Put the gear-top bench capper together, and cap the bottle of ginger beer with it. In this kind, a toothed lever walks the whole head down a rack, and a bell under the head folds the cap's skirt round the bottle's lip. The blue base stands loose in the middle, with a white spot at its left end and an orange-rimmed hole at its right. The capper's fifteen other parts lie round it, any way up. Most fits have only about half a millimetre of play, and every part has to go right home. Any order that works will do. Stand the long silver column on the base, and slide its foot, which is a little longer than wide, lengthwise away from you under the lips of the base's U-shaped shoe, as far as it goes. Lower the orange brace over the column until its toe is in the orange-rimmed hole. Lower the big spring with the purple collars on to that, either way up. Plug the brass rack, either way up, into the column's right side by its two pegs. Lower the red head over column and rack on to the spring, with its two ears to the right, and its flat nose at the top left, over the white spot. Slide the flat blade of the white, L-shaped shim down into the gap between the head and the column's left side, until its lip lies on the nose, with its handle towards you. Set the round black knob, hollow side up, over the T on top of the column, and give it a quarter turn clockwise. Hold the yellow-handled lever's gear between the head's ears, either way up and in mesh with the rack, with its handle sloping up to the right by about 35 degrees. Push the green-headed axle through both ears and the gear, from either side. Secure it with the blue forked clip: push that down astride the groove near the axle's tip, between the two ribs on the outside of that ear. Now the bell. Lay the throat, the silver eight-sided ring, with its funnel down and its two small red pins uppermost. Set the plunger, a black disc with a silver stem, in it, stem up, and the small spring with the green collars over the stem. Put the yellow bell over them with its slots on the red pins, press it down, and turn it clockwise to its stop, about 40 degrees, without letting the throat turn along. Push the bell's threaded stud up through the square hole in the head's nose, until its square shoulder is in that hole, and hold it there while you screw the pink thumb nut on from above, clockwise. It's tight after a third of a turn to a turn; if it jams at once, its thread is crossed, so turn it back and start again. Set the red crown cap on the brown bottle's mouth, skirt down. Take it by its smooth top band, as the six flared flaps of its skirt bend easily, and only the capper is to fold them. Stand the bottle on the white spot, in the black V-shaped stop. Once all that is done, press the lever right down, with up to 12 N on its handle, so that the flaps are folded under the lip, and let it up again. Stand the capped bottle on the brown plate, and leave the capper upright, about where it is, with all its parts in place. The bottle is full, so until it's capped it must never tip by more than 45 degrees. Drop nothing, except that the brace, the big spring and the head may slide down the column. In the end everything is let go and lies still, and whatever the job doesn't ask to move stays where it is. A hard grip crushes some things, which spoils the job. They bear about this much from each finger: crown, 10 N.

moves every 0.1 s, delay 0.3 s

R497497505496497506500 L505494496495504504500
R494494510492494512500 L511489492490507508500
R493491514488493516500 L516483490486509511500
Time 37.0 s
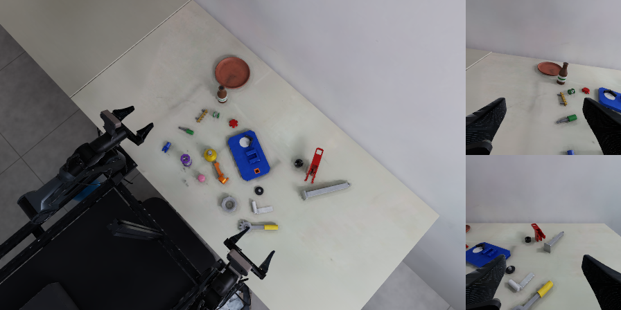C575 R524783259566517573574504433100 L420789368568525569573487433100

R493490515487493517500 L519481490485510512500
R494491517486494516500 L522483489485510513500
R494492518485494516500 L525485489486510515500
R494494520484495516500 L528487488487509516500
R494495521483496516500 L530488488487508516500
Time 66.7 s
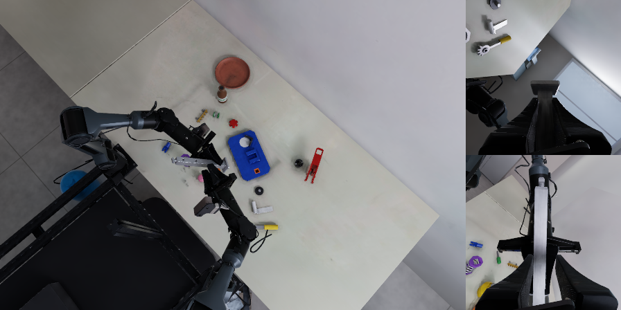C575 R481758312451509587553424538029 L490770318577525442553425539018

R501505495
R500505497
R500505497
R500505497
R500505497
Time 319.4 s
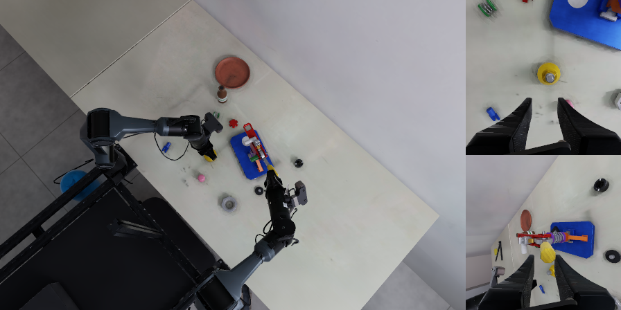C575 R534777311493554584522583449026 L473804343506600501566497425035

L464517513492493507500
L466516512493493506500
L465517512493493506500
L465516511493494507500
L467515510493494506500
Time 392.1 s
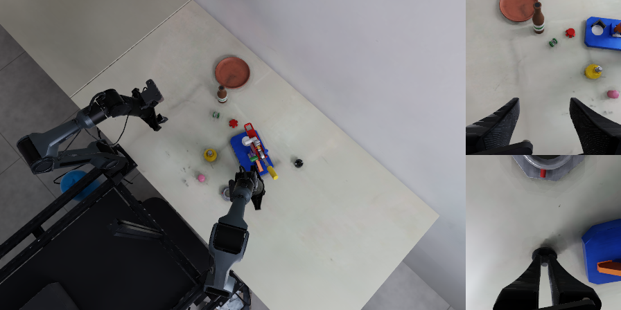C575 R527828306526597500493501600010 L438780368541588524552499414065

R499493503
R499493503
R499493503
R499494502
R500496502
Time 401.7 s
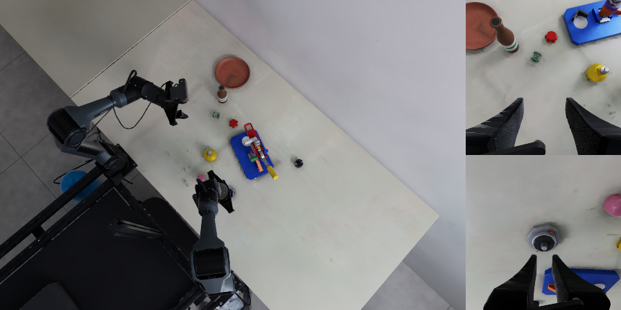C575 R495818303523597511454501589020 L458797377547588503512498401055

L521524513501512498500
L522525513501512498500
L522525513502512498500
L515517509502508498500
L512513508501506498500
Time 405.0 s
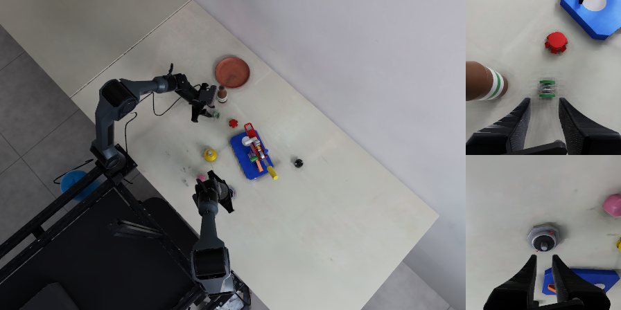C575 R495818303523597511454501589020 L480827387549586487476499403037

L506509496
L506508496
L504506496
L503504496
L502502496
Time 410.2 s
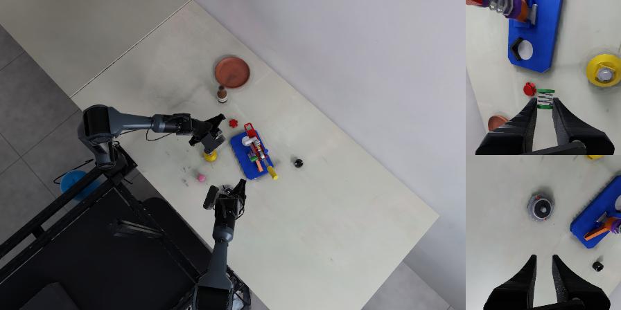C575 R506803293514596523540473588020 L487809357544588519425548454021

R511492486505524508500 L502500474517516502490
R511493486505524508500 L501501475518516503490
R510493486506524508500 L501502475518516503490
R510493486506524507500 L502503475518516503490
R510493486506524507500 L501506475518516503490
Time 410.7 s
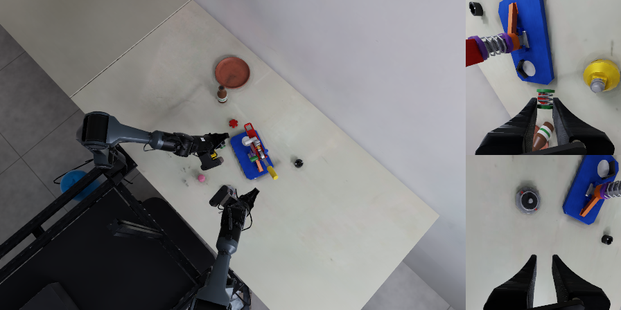C575 R510799290513595528566471569020 L490807348549582529418555482021

R511493486506524508500 L501509475518516504490
R511493486506524508500 L500511475519515504490
R510493486506524508500 L501511475519516504490
R510493487506524508500 L501511475519516504490
R510493487506524508500 L501512476519516505490
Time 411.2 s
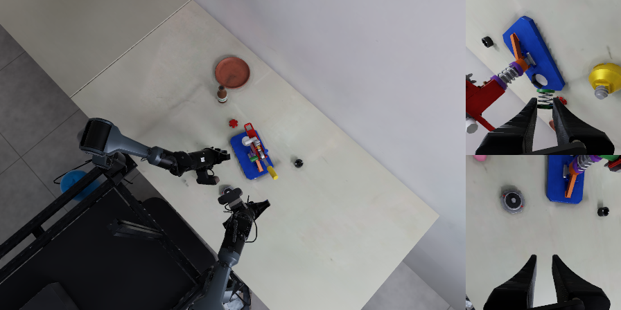C575 R515793285515593534588472538020 L493805335557574537418554519021

R510493487506524508500 L501513477519515505490
R510492487506524508500 L501513476520516504490
R510491488506524508500 L502512475520516504490
R511490489507524507500 L503511475520517503490
R511488490507524507500 L503512475520516503490
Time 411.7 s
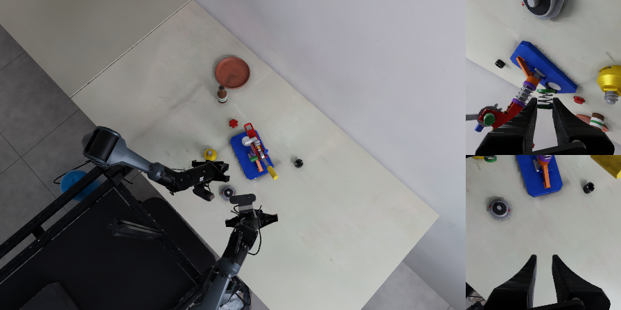C575 R520789281517591537598479505020 L494807325563566541424543549021

R512487491508524506500 L504512475520517503490
R512487491508524507500 L504513475520517503490
R512487490508524507500 L505512474520517503490
R511487491507522506500 L505512475520516503490
R510489492507520505500 L504511478518514503490
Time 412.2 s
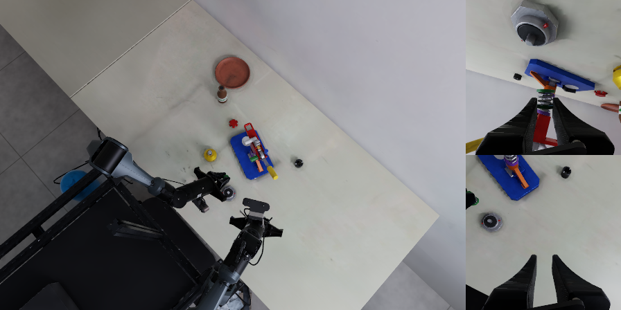C575 R524785276521590538595490471020 L495811314571557542437525573021

R509491493506517504500 L503510482515512502490
R506494496504511503500 L502508490510508502490
R504496498502505501500 L501509495506504501490
R502497500 L500511498504502501490
R502498500 L500513499503502501490
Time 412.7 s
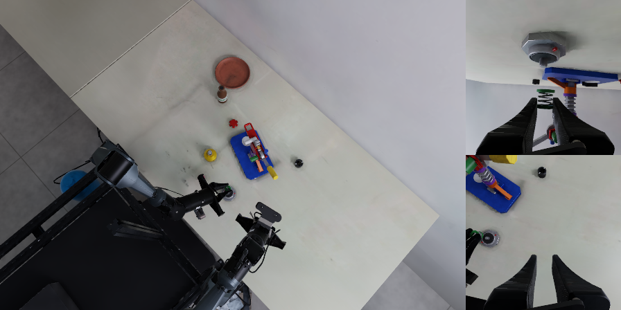C575 R528781273526588539584500445020 L497814306577550539452507587021

R502498500 L499514499503501501490
R502498500 L499514499
R502498500 L498514500
L499511499
L499508500
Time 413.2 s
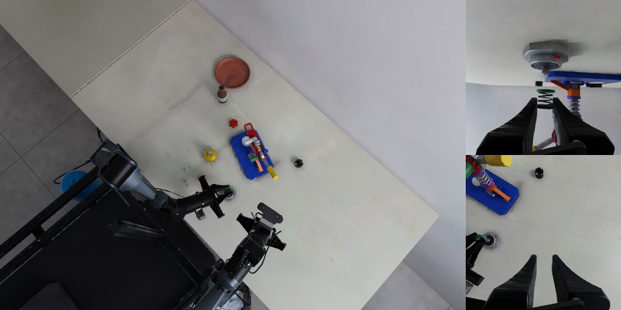C575 R528781272526588539583501444020 L497817305578549539454504588021

L499506500
L499505500
L499505500
L498505500
L498504500
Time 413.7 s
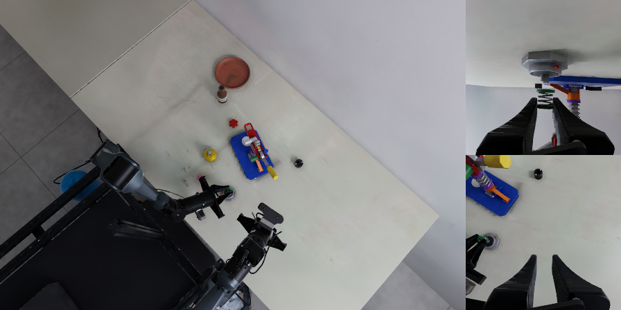C575 R528780272526588539582501443020 L497819305578549539453504588021

L499502500
hold
hold
hold
L499501499500500500508
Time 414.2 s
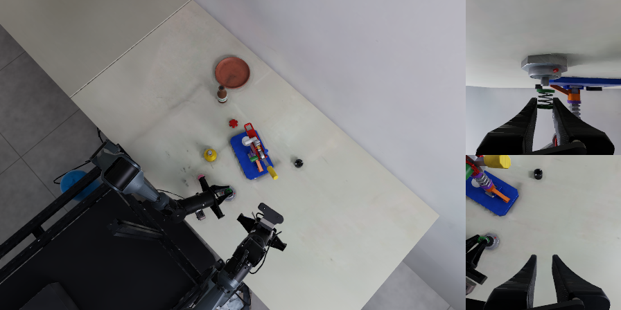C575 R529780272526588539582501443020 L497820305578549539454503589021

L499501498
L500503498
L500505499
L500506500
L501506499
L501507499
L500507500
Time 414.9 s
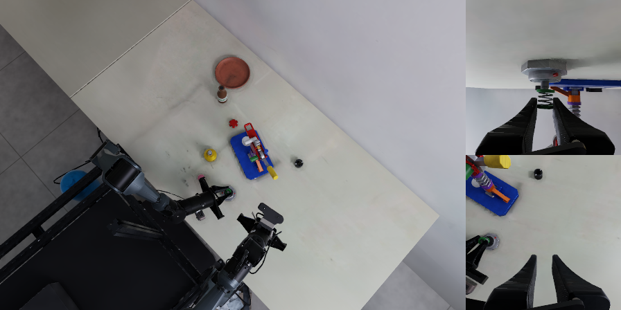C575 R528780272526588540582501443020 L497821304578549539454502589021

L500504500
hold
hold
hold
L500500500500500500514
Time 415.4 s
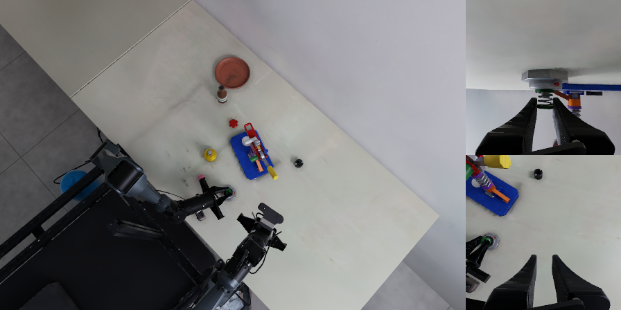C575 R528780272526588540582501443020 L497824304578549539454502589021

L500500500500500500510
hold
hold
hold
hold
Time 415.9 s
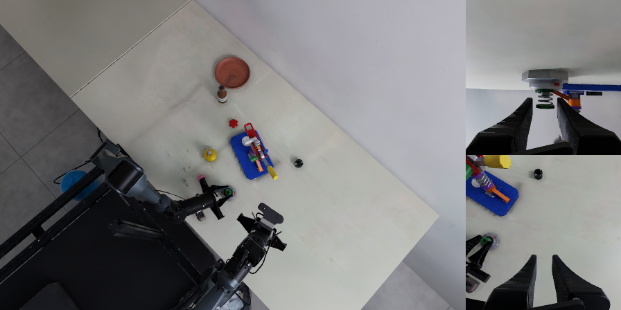C575 R528780272526588540582501443020 L497824304578549539454502589032

L494496497
L489493494
L486492494
L489492497
L490493499
L491493500
L490493500
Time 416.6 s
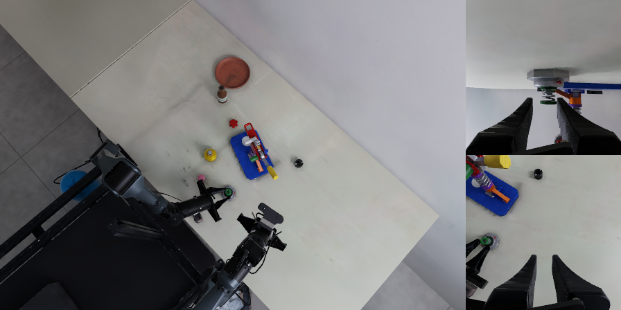C575 R528780272526588540582501443020 L495823302579549538455503589032

L490493499
L490494499
L491494500
L492495501
L495496502
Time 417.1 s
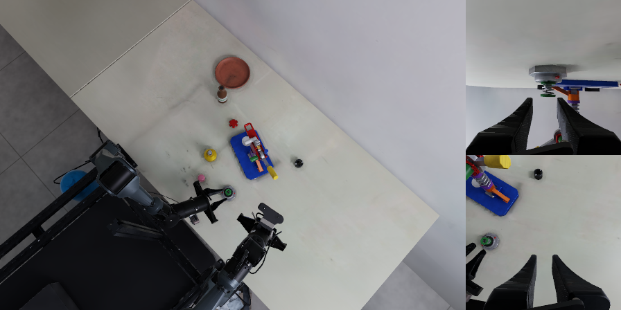C575 R528780272526588540582501443020 L492821300579548538455503589032

L497497502
L497498502
L497497502
L498497502
L498498502
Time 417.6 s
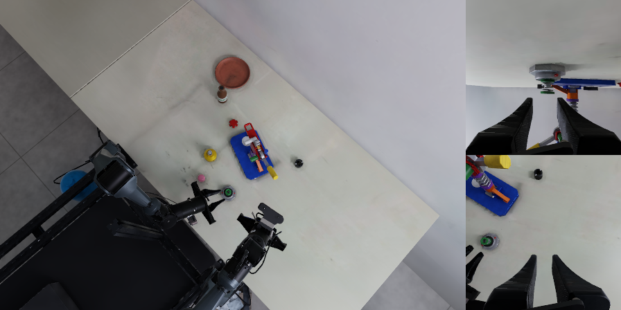C575 R529780272526588540582501443020 L490820300579548538455503589032

L499499502
hold
hold
hold
hold
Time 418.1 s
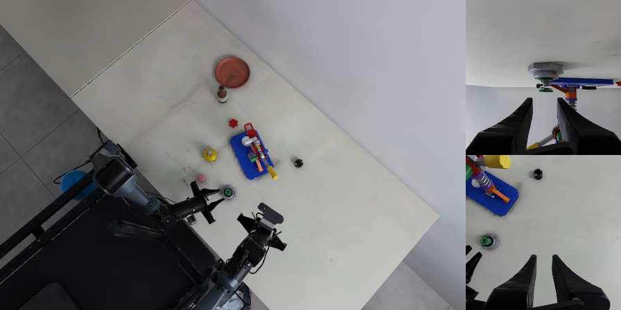C575 R529780272526588540582501443020 L489819300578549539454503589032

R491505512499498501500
R483510523498495501500
R478514530497494501500
R478517531496493501509
R478519532495493501509
R477519533495493500500
R477517533495493500505
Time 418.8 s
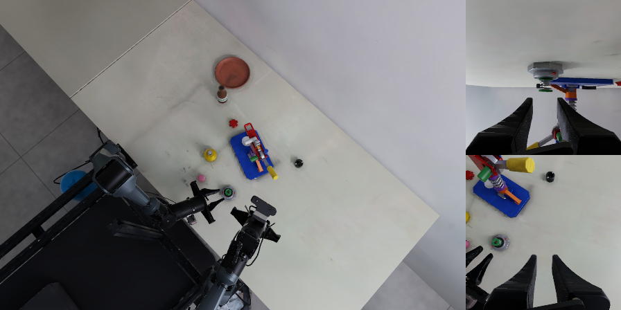C575 R522782280523588541585503447022 L489819300578549539454503589032

R478517533496493500505
R478518533496492500500
R477518533496492500505
R477518533495492499505
R476518533495492499500
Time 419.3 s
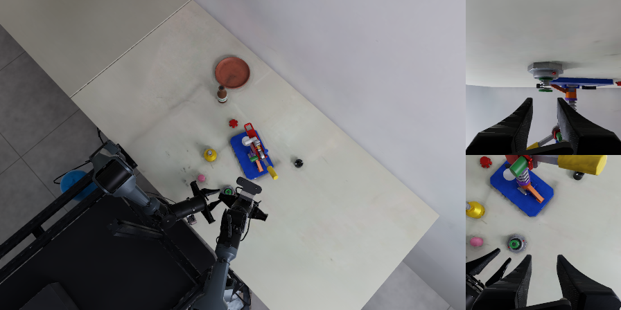C575 R512789294516591538590502456033 L489819300578549539454503589032

R476518533495492499505
R476519533496492500505
R477519532496492500500
R476519532496492500500
R475519532496492500500
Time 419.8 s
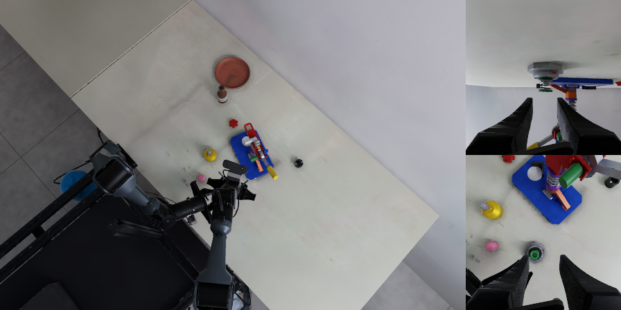C575 R502795308511593535594502466041 L489819300578549539454503589032

R474519532496492500500
R473519532495492501500
R473519531495491501500
R474519527495491501500
R482516516495493500500
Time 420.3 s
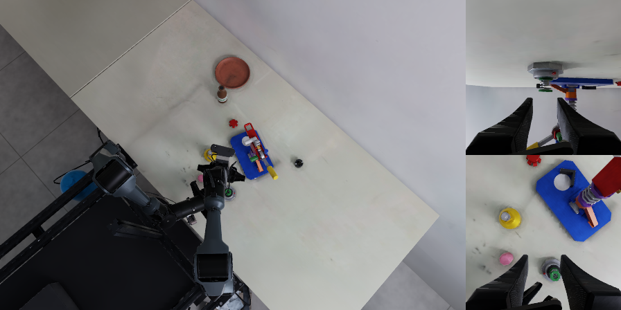C575 R493802323507594533597501476042 L489819300578549539454503589032

R485514512495495500500
R486513510495495500500
R487513509495495500500
R488512507495495499500
R490511505495496499500
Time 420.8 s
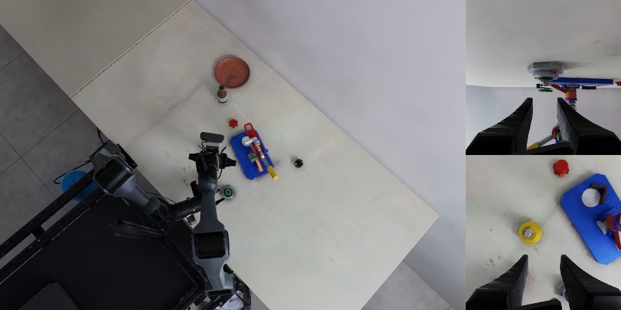C575 R484806333503595532599502484042 L489819300578549539454503589032

R491510503495497499500
R492510501496497499500
R492509501496497500500
R492509501496497500500
R493509501496497500500
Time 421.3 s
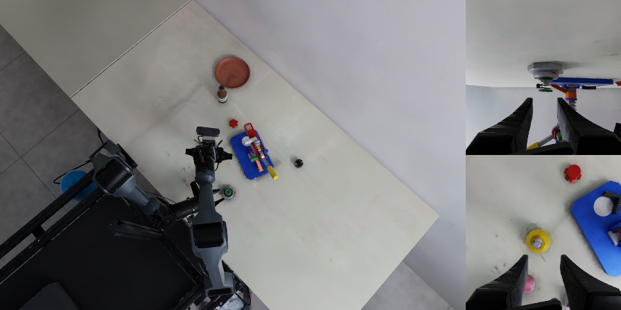C575 R481809339502595530599502488042 L489819300578549539454503589032

R495508498496497499500
R496507496496498499500
R497507495496498499500
R497506495496498499500
R498507495497498499500
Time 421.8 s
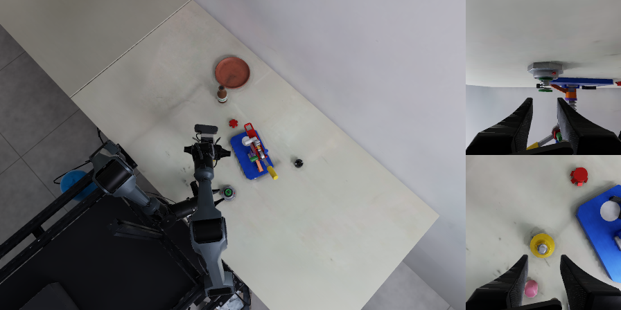C575 R479810341500596529599503489042 L489819300578549539454503589032

R498506495497498499500
R498506495497499499500
R499505496
R500503497
hold
